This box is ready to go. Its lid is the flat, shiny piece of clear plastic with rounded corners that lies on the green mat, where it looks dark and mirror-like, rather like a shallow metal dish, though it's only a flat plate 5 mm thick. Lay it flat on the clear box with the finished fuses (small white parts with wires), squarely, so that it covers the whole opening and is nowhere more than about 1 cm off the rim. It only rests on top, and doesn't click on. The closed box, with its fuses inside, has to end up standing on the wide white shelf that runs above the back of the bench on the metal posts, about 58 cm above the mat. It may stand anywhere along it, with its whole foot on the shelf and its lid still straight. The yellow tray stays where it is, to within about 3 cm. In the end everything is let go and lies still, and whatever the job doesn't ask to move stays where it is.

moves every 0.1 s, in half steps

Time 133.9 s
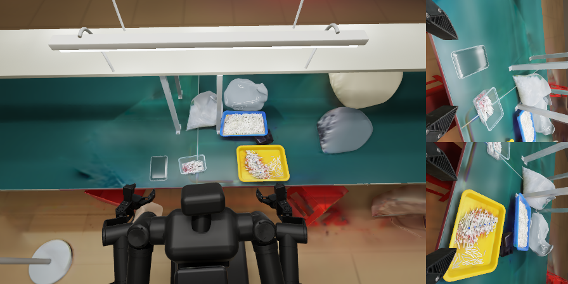C562 R578806342480561577597499526108e568759211 L410803343522556580596501473108e419768214

L503506508498506504460
L506514518496512505460
L509526534492520509462e398500541
L511534546490528513478e373498564
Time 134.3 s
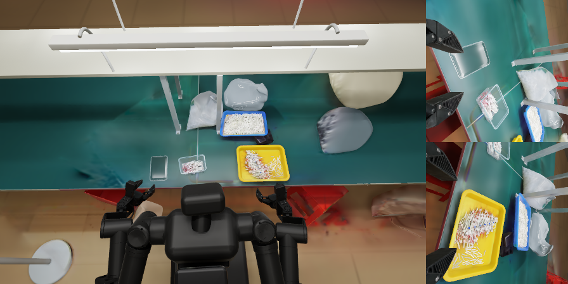C562 R578806342480561577597499526108e568759211 L411806347526560576594503465072e409769217

L514538549487534514493
L515540552487534514500
L514538554489534517500
L515538552487534516500
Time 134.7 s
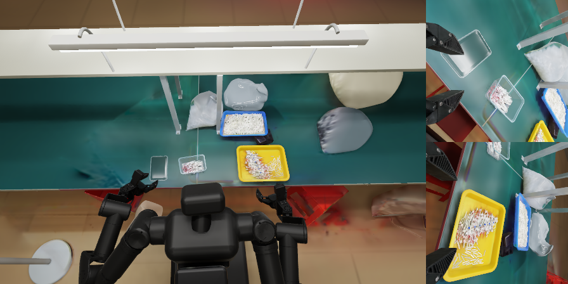C562 R578806342480561577597499526108e568759211 L415815358537571560580509440066e384767239

L514538554487534514500
L512538555489534515500
L512540553489534515500
L512540553489534517500
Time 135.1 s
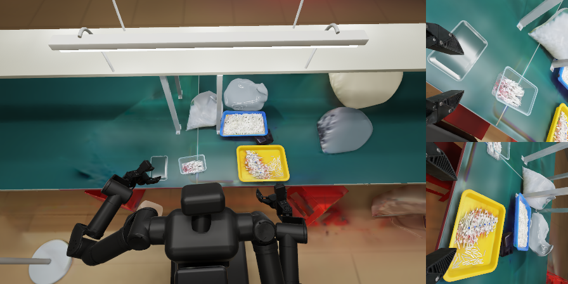C562 R578806342480561577597499526108e568759211 L418822367542578546564511424066e371761259

L512538553487532516500
L510536554487532516500
L508534558489534517500
L511532561491534516500
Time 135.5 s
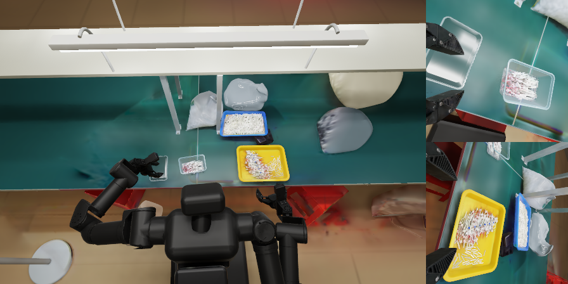C562 R578806342480561577597499526108e568759211 L420832378541588525539508408066e369758285

L517532562492532514500
L518534560490532513500
L517536557490532513500
L515538556489530515500
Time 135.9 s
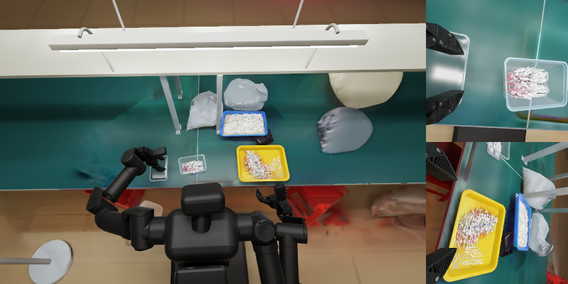C562 R578806342480561577597499526108e568759211 L423840388535593509515503401066e378764301

L509522534494516508500
L513524521498506504500
L512534512498504504500
L520536509497506501500
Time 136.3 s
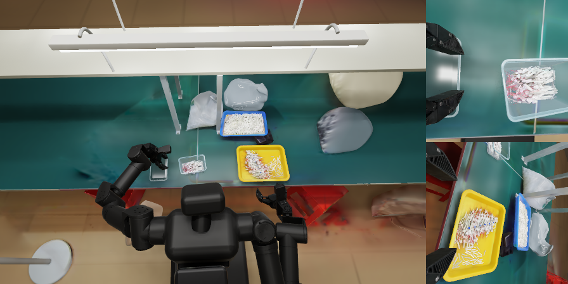C562 R578806342480561577597499526108e568759211 L426846392533594504509501400066e384767309

L513528510497504501500
L507520509
L509516504
L506514502
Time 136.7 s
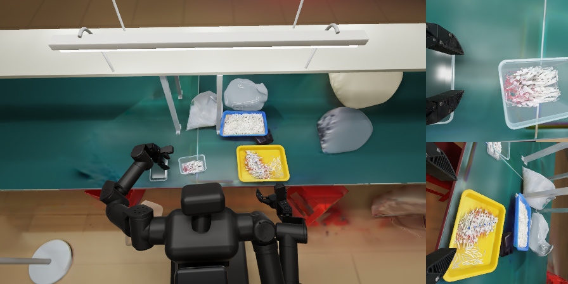C562 R578806342480561577597499526108e568759211 L428850394532595503508500400066e387769311

L506514502
L504514500
L504512500
L504512500
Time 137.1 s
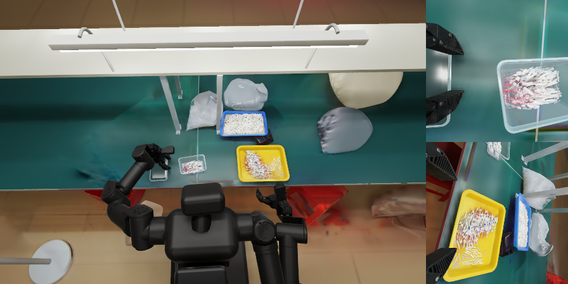C562 R578806342480561577597499526108e568759211 L429852394532595503508500400066e388770312

L505512498
L505510498
L501508498
L500506500
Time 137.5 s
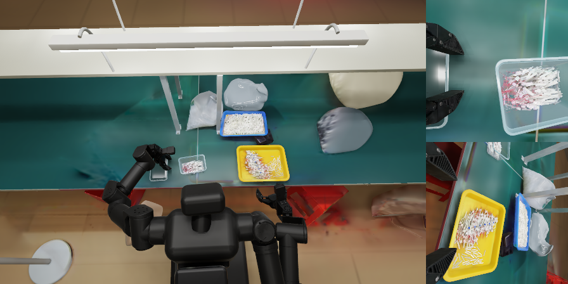C562 R578806342480561577597499526108e568759211 L430853394532595503507500400066e389770312

L498504499
hold
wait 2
L501506498
L500508500
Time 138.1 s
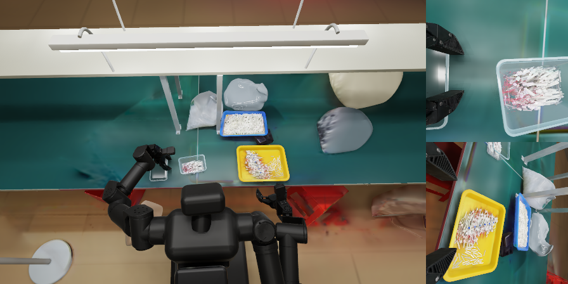C562 R578806342480561577597499526108e568759211 L430854394532595503508501400066e389770312

L501510498
L501512498
L501512498
L501512498
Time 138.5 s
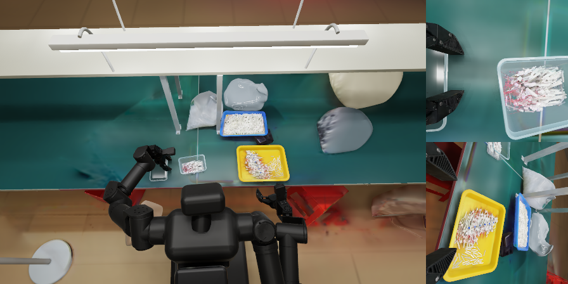C562 R578806342480561577597499526108e568759211 L430856394532595503508501400066e390771312

L500510500
L500512500
L500500500
L500500500
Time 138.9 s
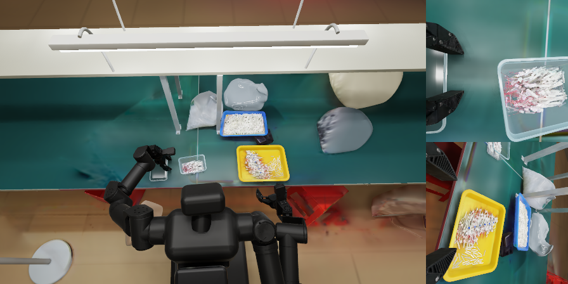C562 R578806342480561577597499526108e568759211 L430856394533595503507501400067e390771312

hold
hold
L494504498
L488506497
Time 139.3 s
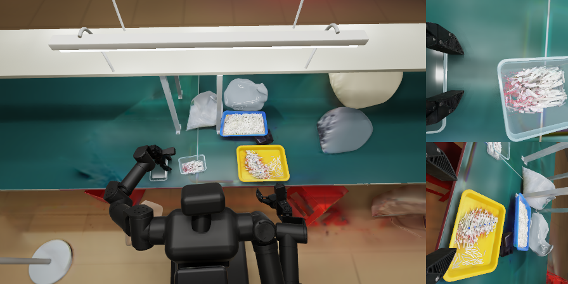C562 R578806342480561577597499526108e568759211 L430856394533594503507501400067e390771312

L474506506500492500500
L458506513499480502500
L447506517499472502500
L447506517499468502500
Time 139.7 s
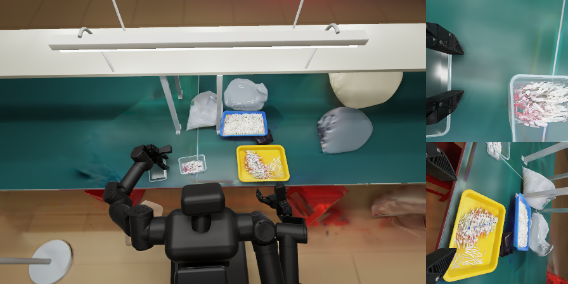C562 R578806342480561577597499526108e568759211 L423856398532594508521501402067e390771312

L445506516499466502500
L447506512499466502500
L446506510498466499500
L447506508498468499500
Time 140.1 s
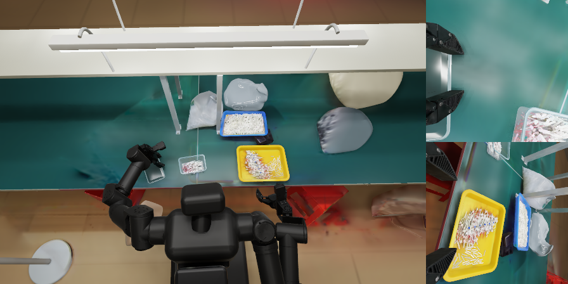C562 R578806342480561577597499526108e568759211 L413856401530594514542501409067e389772311

L446506505499468502500
L500500500500500500500
L500500500500500500500
hold
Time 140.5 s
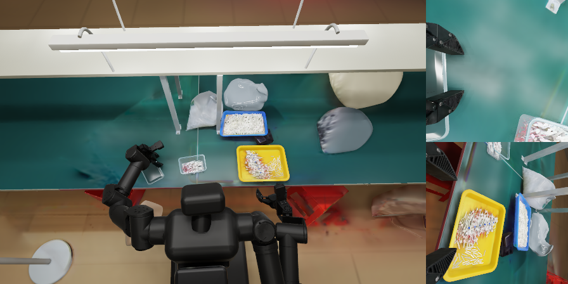C562 R578806342480561577597499526108e568759211 L411856402528595516547501412066e389772310

L495500502
hold
hold
L495500496498496499500
L488500493498492499500
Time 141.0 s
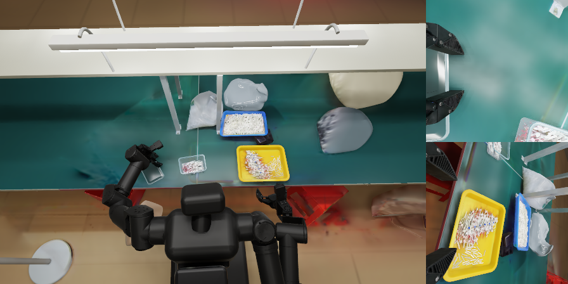C562 R578806342480561577597499526108e568759211 L410856401528595517549501413066e389772310

L473500491500484500500
L457500493500476500500
L450500490498470499500
L451500488500468500500
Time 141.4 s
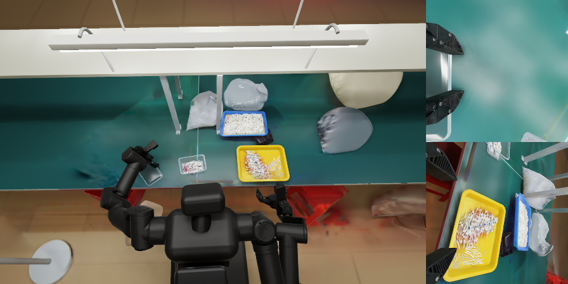C562 R578806342480561577597499526108e568759211 L403856400525595520562500422066e388773308

L452500484500470500500
L453500482500470500500
L452500480500468500500
L455500479498470499500
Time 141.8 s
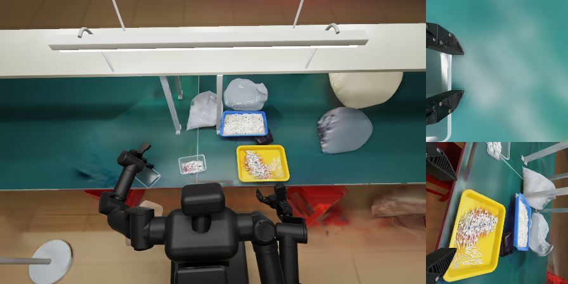C562 R578806342480561577597499526108e568759211 L392856397519595526580501440066e386774302

L456500475498470499500
L461502475500470500500
L480502481500482500500
L485500485501486498500
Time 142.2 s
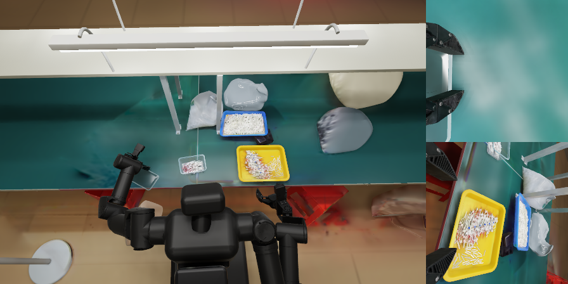C562 R578806342480561577597499526108e568759211 L386856393514595529588501453066e386776299

L483500484501484498500
L483502484498484499500
L488500486498488499500
L493500491501494498500
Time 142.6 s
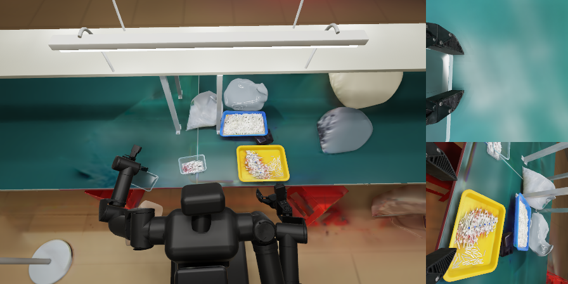C562 R578806342480561577597499526108e568759211 L382856390511595530593501462066e387778297

L494500493501494498500
L494500493500494500500
L494500493500494500500
L494500493500494500500
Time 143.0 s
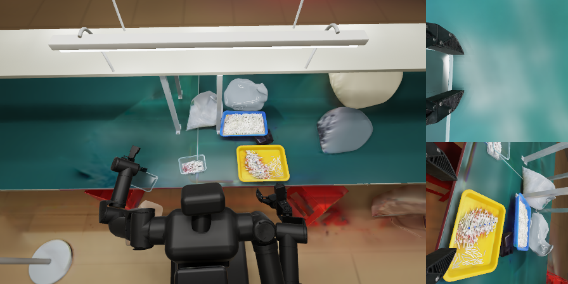C562 R578806342480561577597499526108e568759211 L380856388510595530594501467066e387778295

L495500491500494500500
L497500492500494500500
L498502495
hold
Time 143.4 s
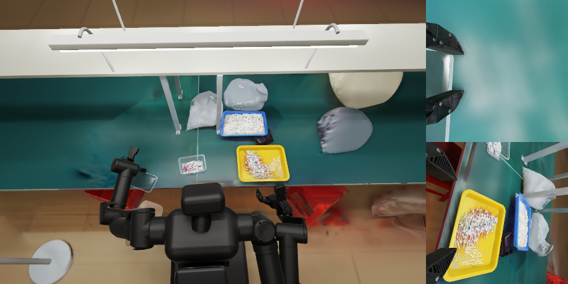C562 R578806342480561577597499526108e568759211 L379856387509595531595501470066e387779294

hold
hold
L518500499501506498500
L531500498501512498500
L541500489498508499500
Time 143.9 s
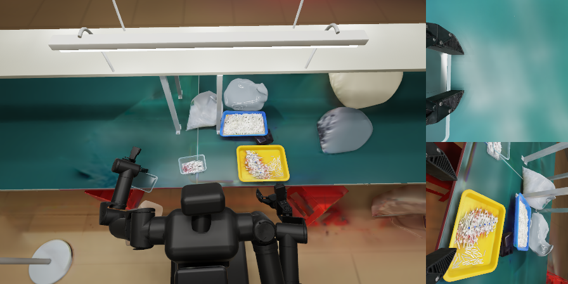C562 R578806342480561577597499526108e568759211 L382856387511595531594500466066e387779294

L544500479
L518500473500488500500
L489500469500478500500
L478498471500476500500
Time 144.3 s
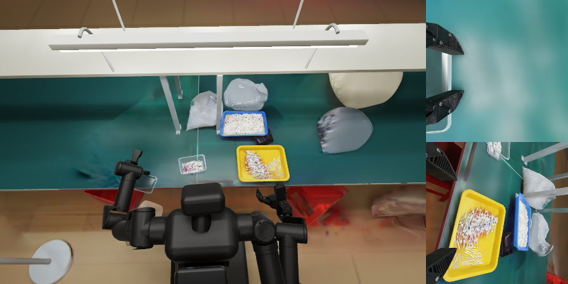C562 R578806342480561577597499526108e568759211 L385856381507595531597500475066e390783289

L482496477501478498500
L492482479507492503500
L496468479511504509500
L499470462516514518500
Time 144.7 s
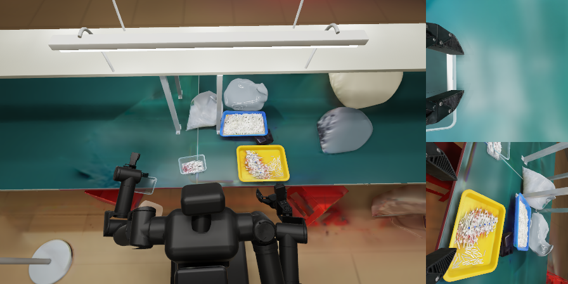C562 R578806342480561577597499526108e568759211 L383852377502593537597506478066e391785281

L493478449521518522500
L499492456512512514500
L499494461511510511500
L497486471514512513500
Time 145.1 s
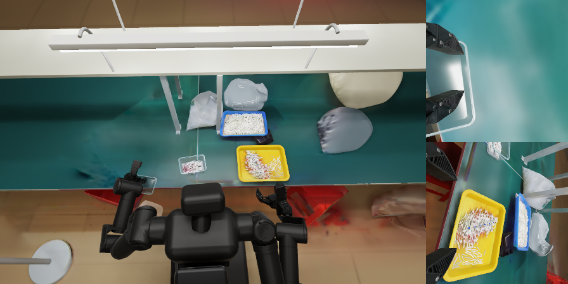C562 R578806342480561577597499526108e568759211 L383849369496588547594520471066e391785264

L499492462511510511500
L497492471509508510500
L498494475509506508500
L500494480508506508500
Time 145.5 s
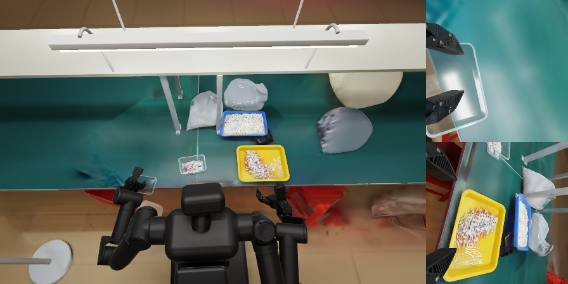C562 R578806342480561577597499526108e568759211 L382848364493584553590528467066e393784253

L500496485505504504500
L499494491505504504500
L497494492505504504500
L499496491503504503500
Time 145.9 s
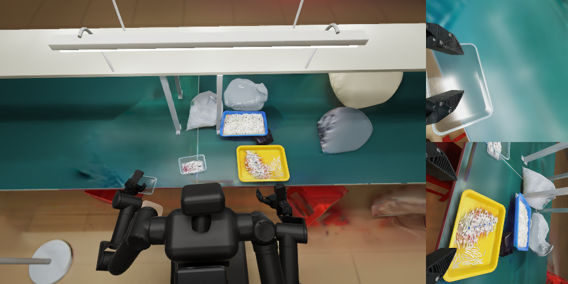C562 R578806342480561577597499526108e568759211 L382847362492583556589531466066e393782248

L498496490505502504500
L499494493505502504500
L500498496
L499496502
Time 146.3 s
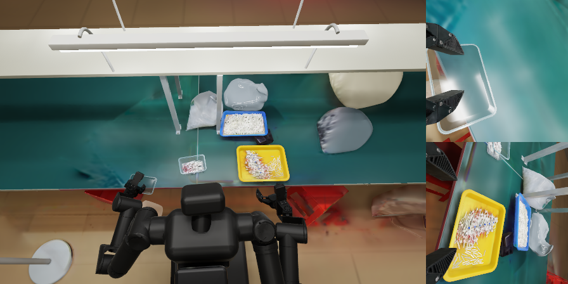C562 R578806342480561577597499526108e568759211 L382847360491582557587534465066e394781245

L501496503
L501496503
L499496502
hold
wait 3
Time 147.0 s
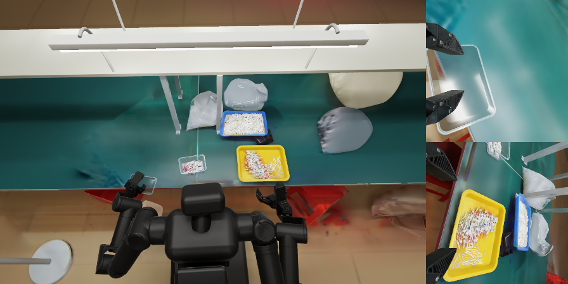C562 R578806342480561577597499526108e568759211 L382847360491581558587534465066e394781244

L500500489507506505469
L500498480512510512469
L500506459516514518477
L501504452521518522491
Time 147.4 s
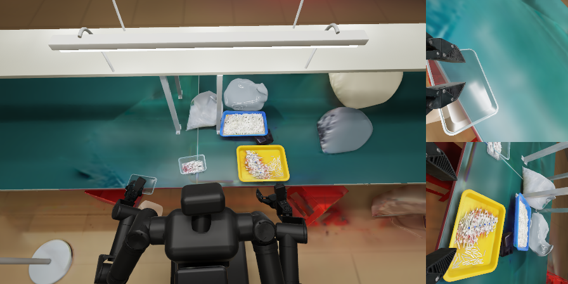C562 R578806342480561577597499526108e568759211 L382845358489572569579548463037e397776234

L499510441519518521500
L497510440518518523500
L496510444518518523500
L497514445519518521500
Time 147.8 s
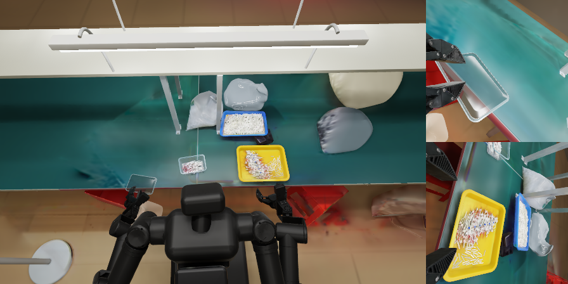C562 R578806342480561577597499526108e568759211 L382844350488559580566565462035e400768222

L494518458520518524500
L494522467518518523500
L499524478519520521500
L497524481521520522500
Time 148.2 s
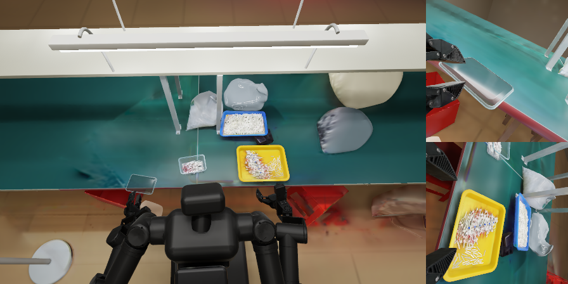C562 R578806342480561577597499526108e568759211 L382846344491542590548581467035e398764220

L495522485521518522500
L496520490521518522500
L496522494523520523500
L495524496523520523500
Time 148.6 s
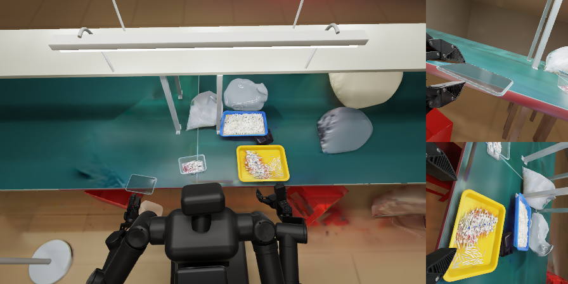C562 R578806342480561577597499526108e568759211 L382849341500522597527594478035e394769228

L496524500521518522500
L498524506521518522500
L499522513523518523500
L499522517522518525500
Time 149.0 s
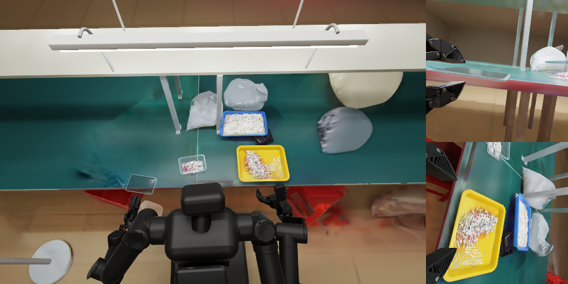C562 R578806342480561577597499526108e568759211 L382853341512506599508599493035e392776238

L500516526515512515500
L499508528506506507500
L501500524505504504500
L499500517
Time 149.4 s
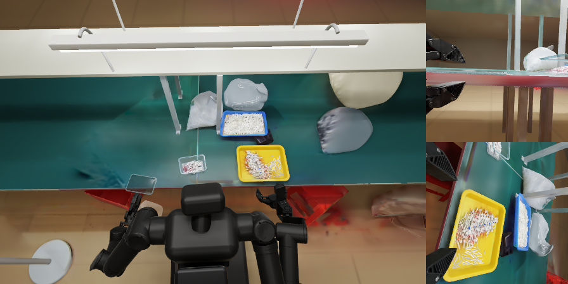C562 R578806342480561577597499526108e568759211 L382854345516502599502600498035e392780246

L500502515503502503500
L501500513
L499500513
L499500513503502503500
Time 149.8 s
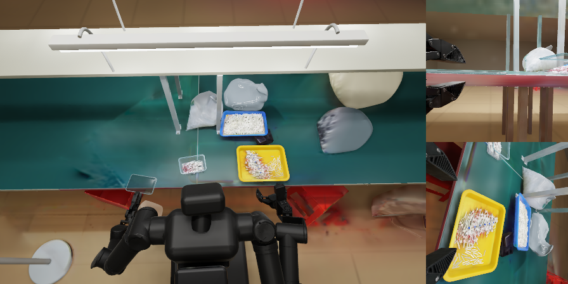C562 R578806342480561577597499526108e568759211 L383855348518500598501600499035e392781248

L499502513
L498500510
L498500506
hold
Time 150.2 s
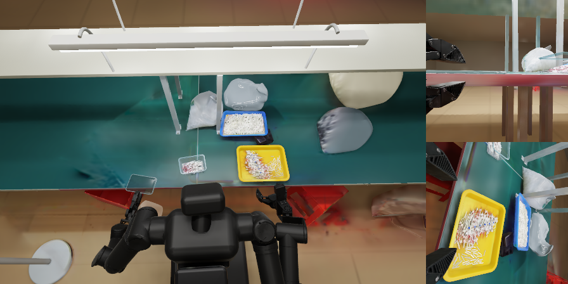C562 R578806342480561577597499526108e568759211 L383855349518500598500600500035e392782249

hold
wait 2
R491504507500498500460 L497500501499500502465
R481506514500496500460 L498500499500500500465
R462512529502494501460e551498519 L500500500500500500475
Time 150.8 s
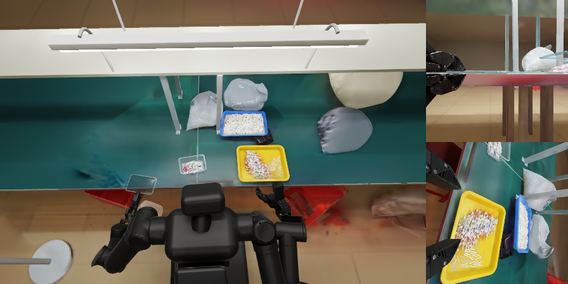C562 R576807345480561577596499527079e570760212 L383855349518500598500600500005e391781250

R447516543504492502460e566502530 L500500500500500500494
R460516522499492502464
R461514525499492502474 L502494501
R454516537502492501487 L501488503
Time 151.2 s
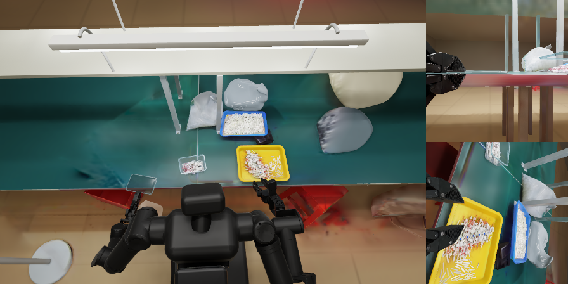C562 R567810351475560576595499531038e579762217 L383854349518500598500600500004e391781249

R458510532504492502495e540514534 L500488500
R459512530501492503500e541514537 L520474509500496500496
R455520535500490500500 L541460517
R458512532502492501500 L541462511503496499496
